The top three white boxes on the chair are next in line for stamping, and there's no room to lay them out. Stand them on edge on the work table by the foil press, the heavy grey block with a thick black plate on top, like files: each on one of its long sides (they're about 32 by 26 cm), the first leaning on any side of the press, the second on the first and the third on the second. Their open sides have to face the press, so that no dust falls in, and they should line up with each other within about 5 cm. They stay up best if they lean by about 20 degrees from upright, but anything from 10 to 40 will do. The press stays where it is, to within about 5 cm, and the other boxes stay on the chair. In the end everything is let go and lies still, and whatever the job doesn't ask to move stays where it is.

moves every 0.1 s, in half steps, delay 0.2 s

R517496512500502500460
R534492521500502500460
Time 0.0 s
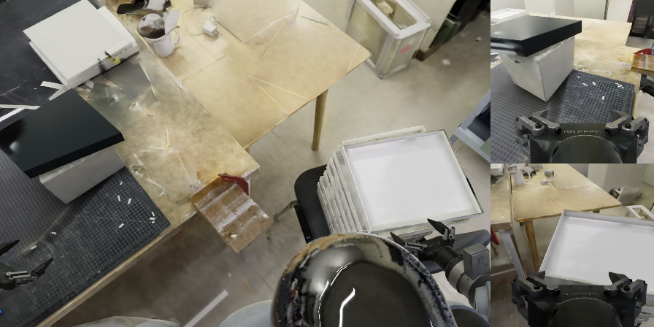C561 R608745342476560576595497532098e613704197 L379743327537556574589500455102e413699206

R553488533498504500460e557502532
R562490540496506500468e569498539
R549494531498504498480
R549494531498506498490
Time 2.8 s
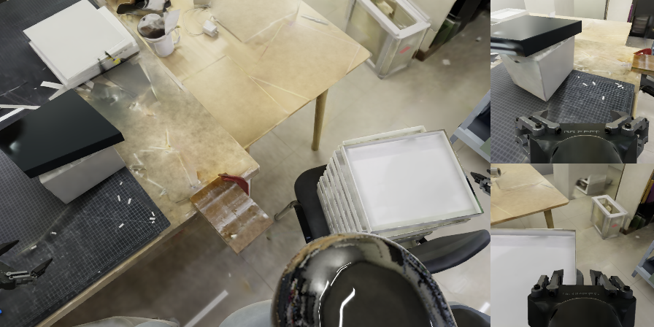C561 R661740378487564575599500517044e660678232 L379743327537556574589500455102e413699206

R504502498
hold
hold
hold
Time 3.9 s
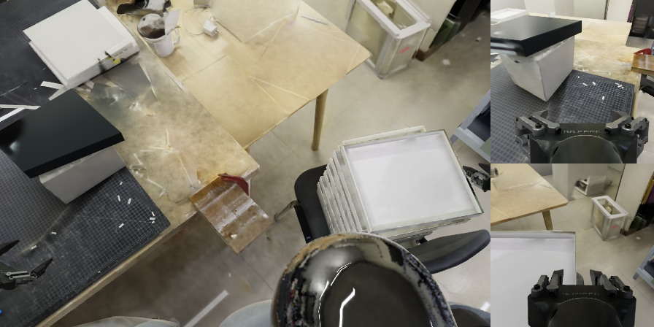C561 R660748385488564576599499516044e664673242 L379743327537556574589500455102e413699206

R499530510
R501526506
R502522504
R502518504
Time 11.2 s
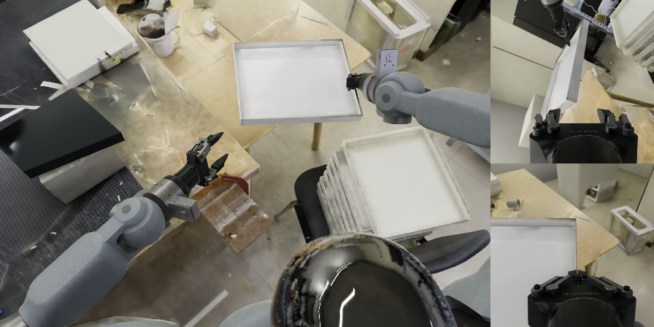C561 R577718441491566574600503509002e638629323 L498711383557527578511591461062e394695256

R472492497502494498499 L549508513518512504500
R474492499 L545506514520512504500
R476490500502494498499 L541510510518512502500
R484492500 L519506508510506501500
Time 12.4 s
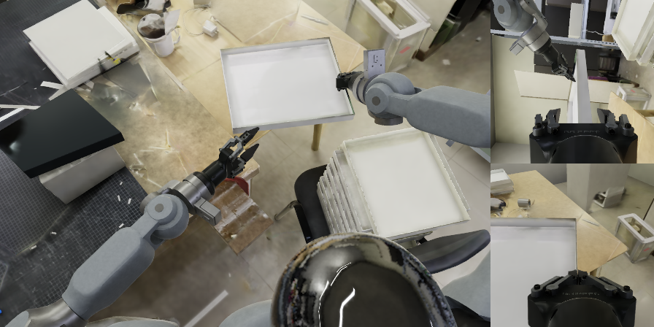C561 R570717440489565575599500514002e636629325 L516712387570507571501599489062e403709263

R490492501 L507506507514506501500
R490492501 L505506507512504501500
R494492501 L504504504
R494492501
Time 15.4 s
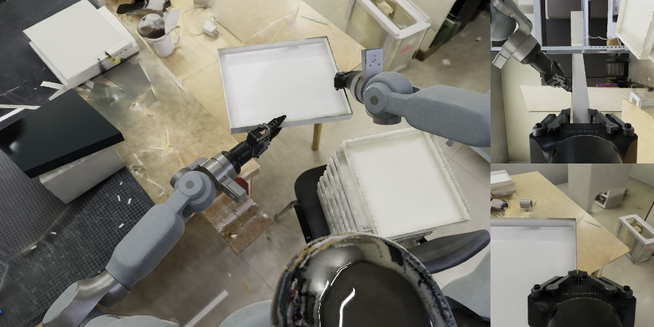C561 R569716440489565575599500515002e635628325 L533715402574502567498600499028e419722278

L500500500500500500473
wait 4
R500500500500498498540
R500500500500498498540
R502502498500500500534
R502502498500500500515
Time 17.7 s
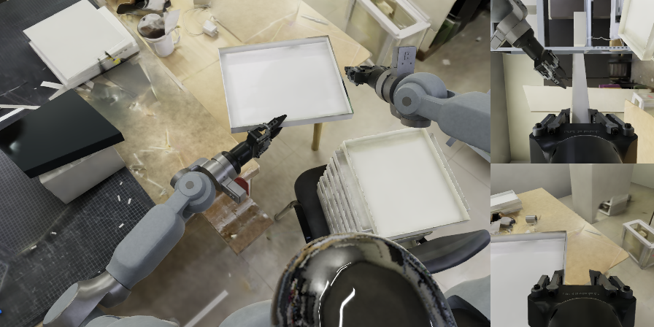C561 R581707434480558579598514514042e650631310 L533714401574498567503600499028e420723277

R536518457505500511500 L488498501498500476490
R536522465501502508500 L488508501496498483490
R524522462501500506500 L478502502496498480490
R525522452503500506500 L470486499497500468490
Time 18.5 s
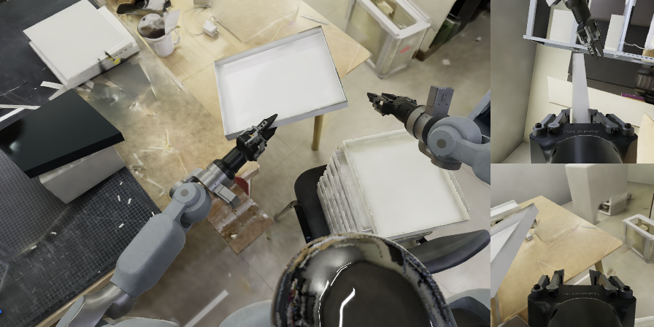C561 R592715419476553581597522515042e663643290 L525709400570475567537593496028e422726270

R514536441 L432480495487498465490
R505520464 L456488498494498479490
R503522466 L458486496494500483490
R504520462 L444480495490500475490
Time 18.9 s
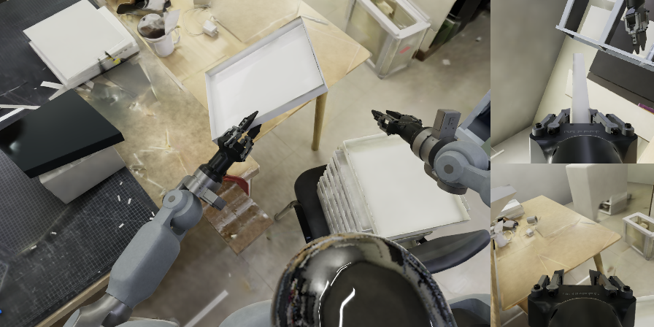C561 R594721409475553581596523514042e666648282 L513705399563465569556583491028e422727264

R504524462 L446482497492498479490
R501520466500498500500 L448482495490498479490
R501520464 L438478494488500477490
R502522462498500500500 L442480496490500479490
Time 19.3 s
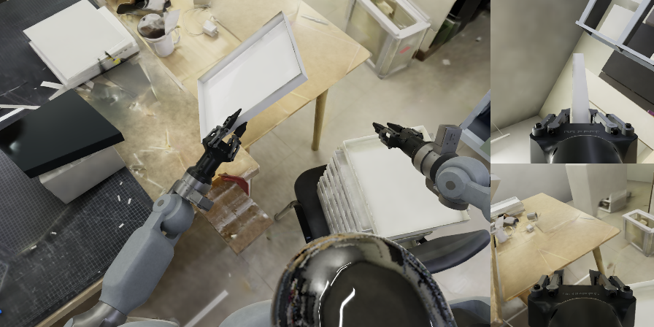C561 R595725402475552581596523515042e667652276 L501701399556460573569571486028e419726260

R499522464 L442480498490498481490
R499520466498500498500 L438480496488498479490
R499522466 L436480496488498481490
R497520468498500498500 L438480498486498481490
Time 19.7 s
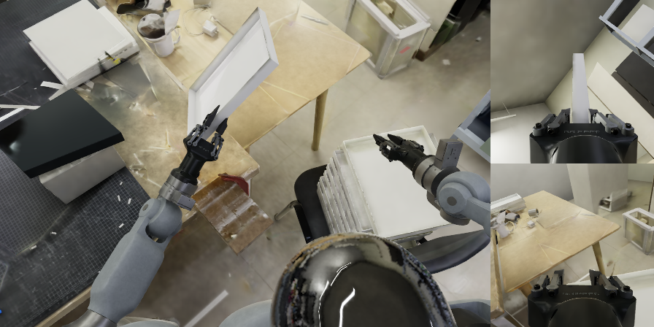C561 R595729395475553581596522515042e668655270 L488696398548458577580557482028e416723255

R497520466 L434480502486498481490
R497518468498498498500 L438482502486498481490
R497520468 L435484504486496481490
R497518470498500496500 L435486504484496480490
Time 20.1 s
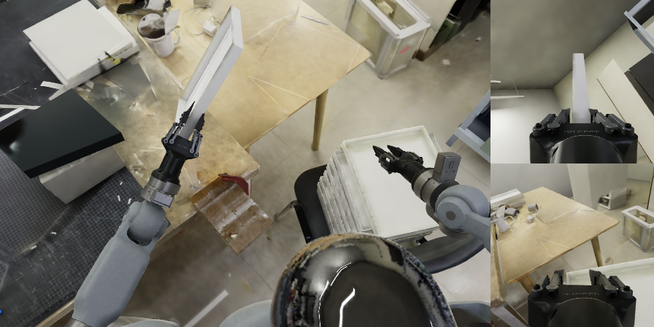C561 R595732390476554580597520516042e669657265 L475693399540459582587543479028e411719250

R497518470 L437488504484496482490
R495516471 L437488506483494484490
R497518470498500498500 L435490508482494482490
R497516474 L443490509485496485490
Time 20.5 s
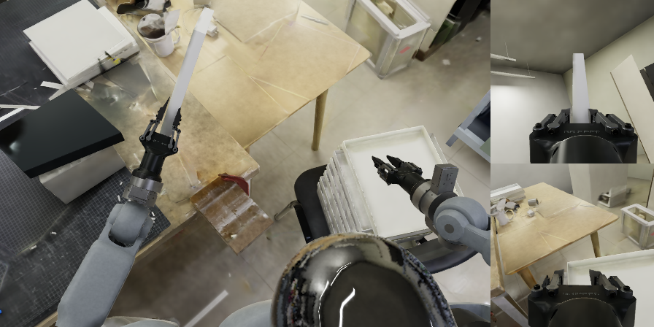C561 R594736383477555580597518516042e668660261 L459690401530466589594525478028e407714246

R495516473498498496500 L443494511483494484490
R497516472499498494500 L436498514480492482490
R496514476 L449496511485492487490
R494514475496500498500 L448498513483492484490
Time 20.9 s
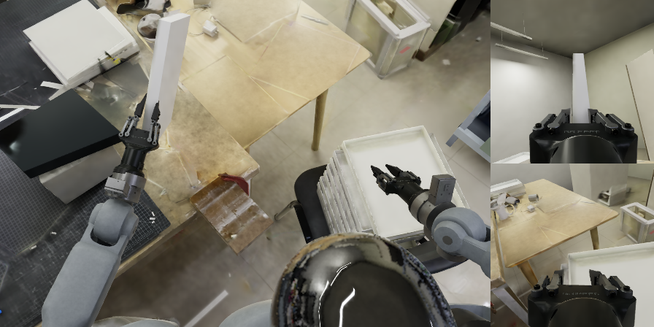C561 R594739378478556579597515517042e668661258 L446690404521474594598510481028e404710243

R495516473496500496500 L440506518478490480490
R494512479 L454498514485492489490
R496514478498500496500 L458500516483490488490
R496514476499500494500 L446510523478486482490
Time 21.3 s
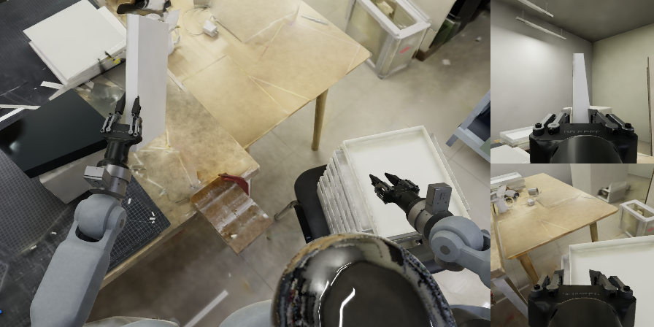C561 R593741374479558578598513517042e668661256 L436691407513484598599498487028e403709243

R494512481 L464498515487490489490
R495508485498498496500 L468502517487488489490
R497510486499498494500 L457516524477484484490
R496514483497498494500 L453516528476480482490
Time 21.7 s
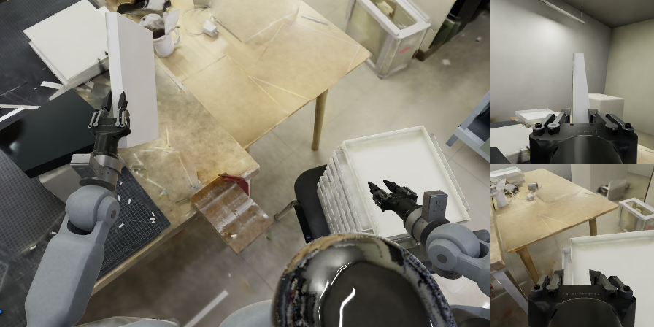C561 R592743371481559578598509517042e668661256 L427694410502497600599486498028e404710247

R495514485497498492500 L455518526475478484490
R495510487497498492500 L463524525477478484490
R493510487497498494500 L467526525477478484490
R493508489499498494500 L472528523477476484490
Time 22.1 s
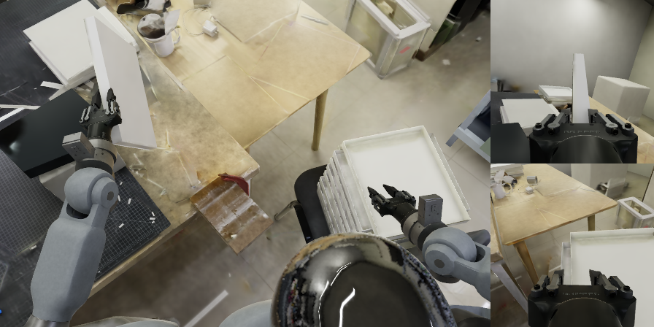C561 R592745368483562577598505518042e668660257 L416698415486516598595475518028e406713257

R495508489499498494500 L474524522479474486490e507496573
R495508489 L480526516479472486490e503486573
R497508492498500496500 L481522512481474490490
R498506496 L493514511489486493490
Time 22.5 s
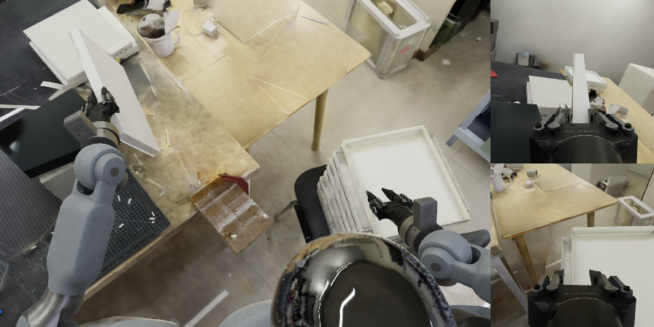C561 R591747366485563576598501518042e668659260 L409705419467536587585470544028e410716271

R494502497 L493514507491486493490e500486538
R498502496 L488516503489482493490e498482542
R498504496498498498500 L492512503490484495490
R500504498 L496508504492488495490
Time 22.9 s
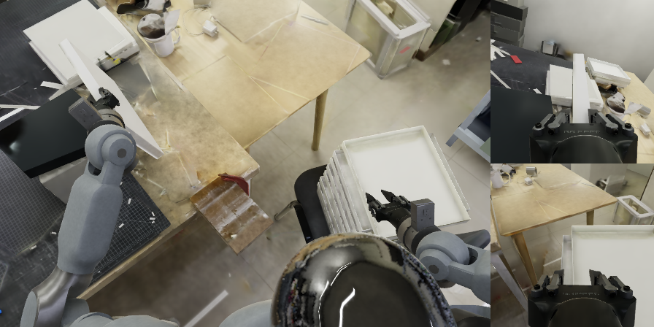C561 R591747365486564576598500518042e669659262 L407708419460544581578470555028e412715280

R498500500 L498510502492490495490
R498500500 L494508499492488495490e497484528
L494510499492486495490e497480528
L492506499492484497490
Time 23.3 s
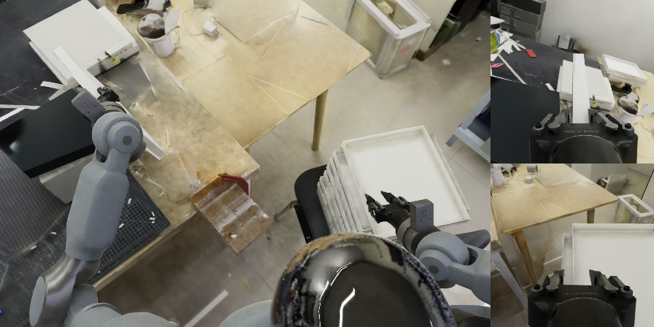C561 R591748365486564575598499519042e669659262 L407710419454550574571470564028e415714287

L496506500494490497490
L502504504
hold
hold
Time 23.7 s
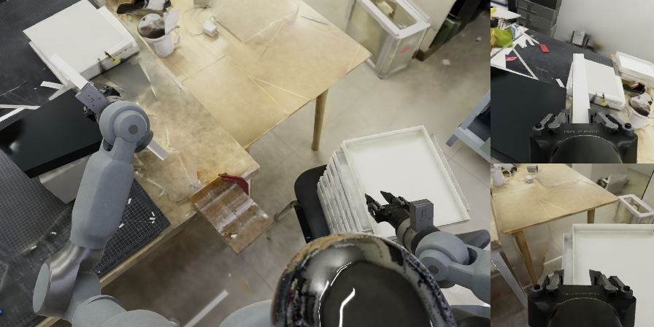C561 R591748365486564575598499519042e669658263 L405711418450553568565472570028e416712291

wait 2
R495520510 L496514496502500498490
R490538523 L489526489
R494556522 L487526487
R496554516 L493514493
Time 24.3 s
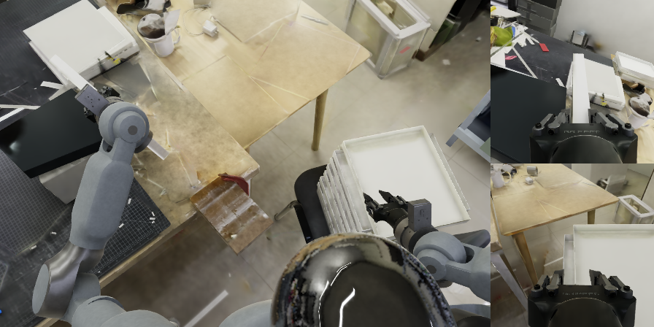C561 R589751367486564576598500518042e668656271 L405714417450553568565471570028e415713290

R501548510 L496508496502500498490
R501536510 L496508496e489496487
R501528510 L498504498e489494491
R501524508 L500504500
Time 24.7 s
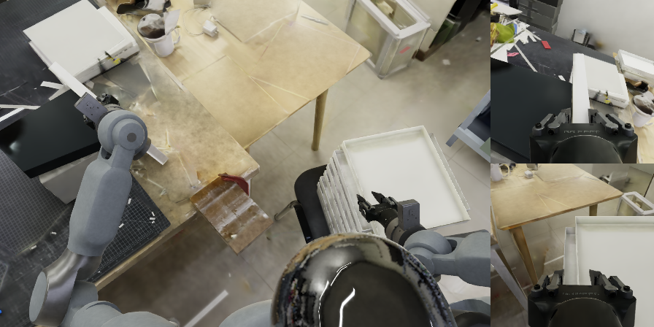C561 R588760370486564575598500519042e664653290 L403716416450553569564470570028e414713287

R501520506 L502504500
R504514504
R504512504 L498504500
R501512506 L498504500
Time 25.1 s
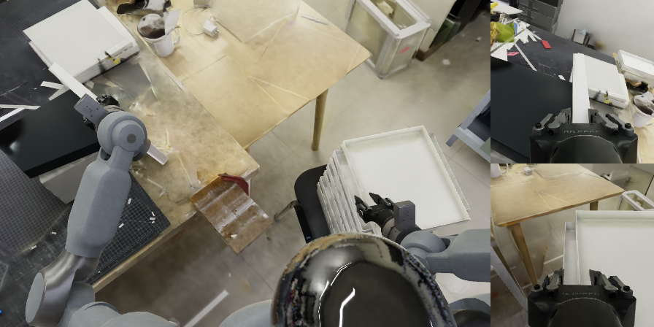C561 R588764370486565575598499519042e662653295 L404717416451553569565469570028e413713286

R501512506 L498504498
R501510506 L498504498
R504508504
R502502504500500500460 L498502500500500500514
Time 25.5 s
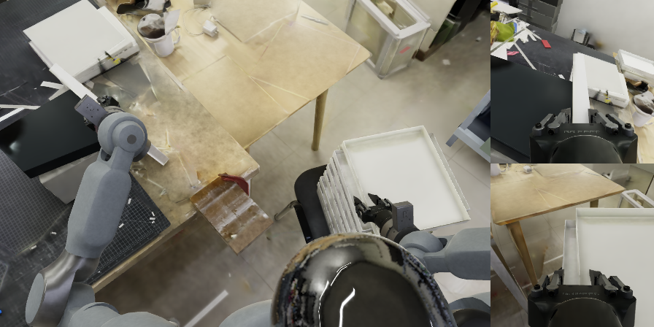C561 R588766371486565575598499519042e662654297 L404717416451553569565469570028e413713286

R502500502500500500460 L498502500500502500512
R502498502500500500469 L498502500500500500511
R502498504500500500488
R502498504
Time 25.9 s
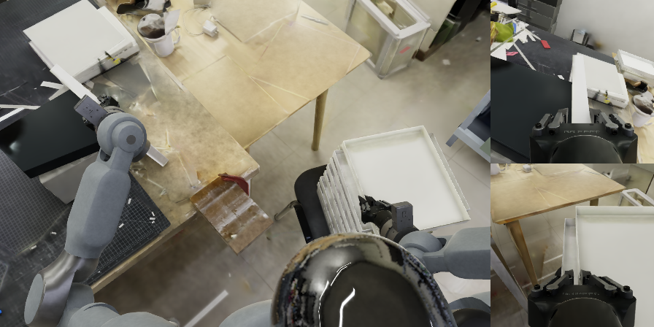C561 R588766371486565575598499519002e661654298 L403717416451553569565469570038e413713286

R502500502
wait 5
R500482502500498500499 L497478494
R498466502 L491456489
R489454507502486500499 L487434489503504506500
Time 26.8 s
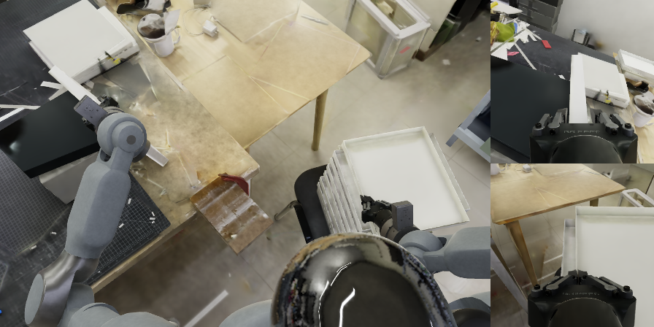C561 R588766371485565574598499520002e662653295 L403717416451554568564470570039e412712285

R481452510504474500499 L491432487505506513500
R477450526506470501499 L507452487508512521500
R468450535504470498499 L519468490511518529500e462480452
R464452545506472499499 L535490487509520531500e465482446
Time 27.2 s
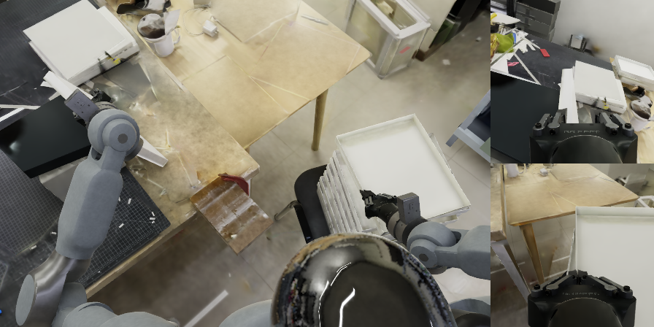C561 R584757373473564571593499536002e665651286 L402704414450546573570472566039e409709283

R457452550506472499499 L542490484509518531500
R473470534504480498499 L533496487506512519500
R470470535504482498499 L538498486506512519522
R458470536502476498499 L546492484510516525522
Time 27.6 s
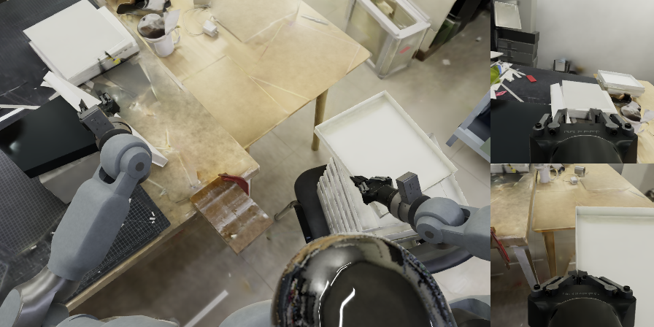C561 R576749381459563566584498554002e664647288 L409702411451530582582485555042e403706274

R464468537504482498499 L544502486504514518516
R466470535502482498499 L546500482504514518500
R455468534500476498499 L556494479507516527500e495500471
R468468535504484498499 L548506483504512518500e500504478
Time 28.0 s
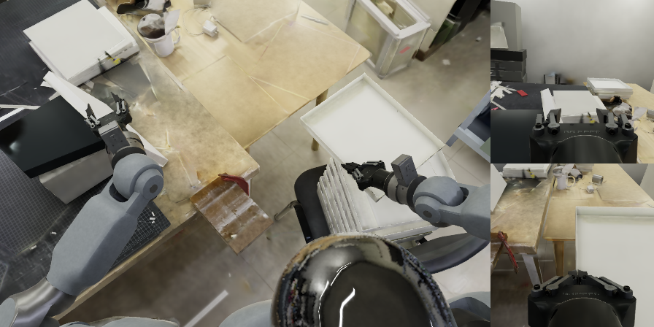C561 R568744386450564559575498566002e662644294 L417700408455518588589496546061e401705269

R469470531504484498499e485488529 L552508483504514517500
R459470530500478498499 L562500480508518525500
R467472529502484498499 L550510483502514518500
R473472528502486498499 L550508483504512517500
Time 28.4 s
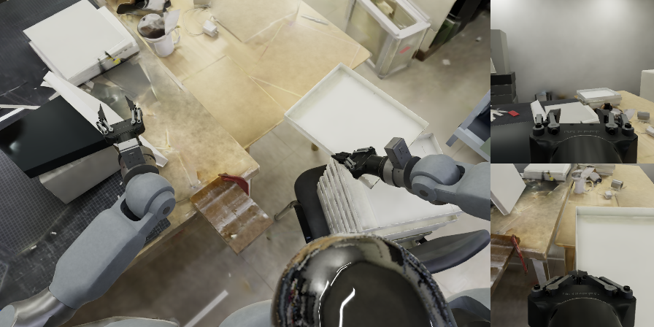C561 R561739391444564553566497575002e659640300 L427700405462508592592507538061e400704265

R464470523500480500499 L562500480508516525500e500502484
R469470525502484500499 L554514483502514518500
R474474524502486498499 L550512485504514518500
R468472521502482498499 L564506482508516525500
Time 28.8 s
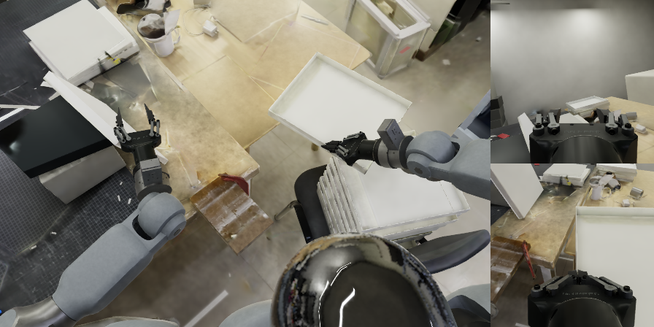C561 R555734395438564546557496582002e654637306 L437702402470500595594518530061e399703263

R474472522502486500499 L552514483502512516500
R476474520502488500499 L552512485502514516500
R472474515500484498499 L562506482508518525500
R475476514502486498499 L548514485504514518500
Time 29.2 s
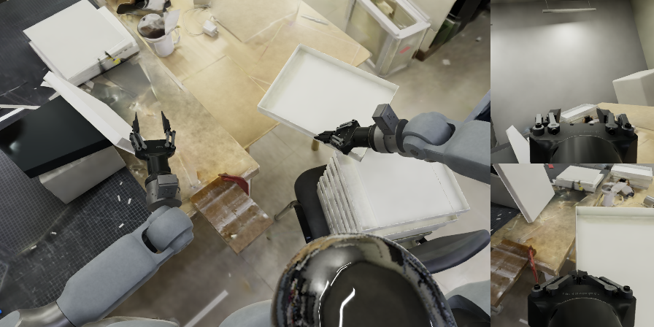C561 R550730398434564539549497587002e650634311 L449701399480491598593531521061e398703261

R478476516502488500499 L546516486502514518500e501504490
R475476510500484500499 L560510486505518527500e501504492
R481482510502488500499 L539514490502512516500
R483482510502488500499 L539514490504512518500
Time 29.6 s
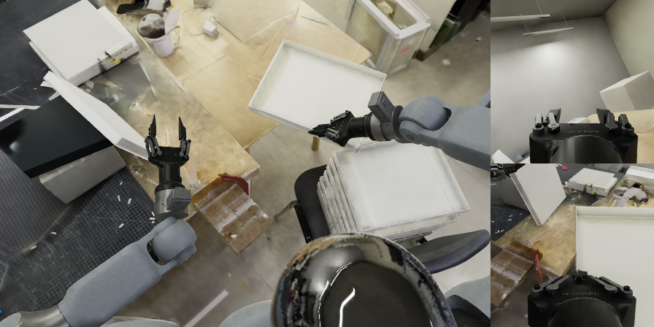C561 R544724400430564531538497593002e646632316 L462703396496485599588546511061e398702261

R479480506500484498499 L557510487509518527500
R473476509500484498499 L566518486507522529500
R477478508500484500499e482500520 L559516488507522529500
R480482504500484500499e484504519 L557514491507522529500
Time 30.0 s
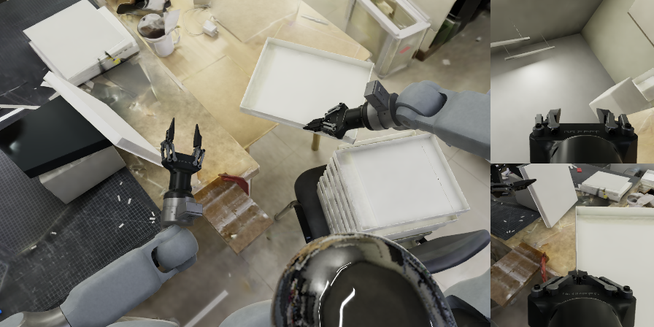C561 R541721400427565522527497596002e642630319 L474705393513480597579561503061e397701261

R482486504500486500499 L555516493507522529500
R482486502500488500499 L549514493509522529500
R484486502500488500499 L547514494509522529500e496492504
R486490501500488500499 L542514498509522529500e495492506
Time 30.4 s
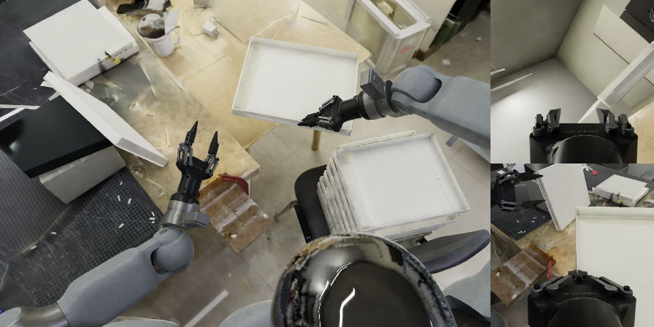C561 R538718400426565515519498598002e639630323 L485708391531478593566575496061e396699263

R486494501502488500499 L538510500509520529500
R488496497500490500499 L534510501509520529500
R488496497500490500499 L534510499509522529500
R490494499500492502499 L528510503511524529500
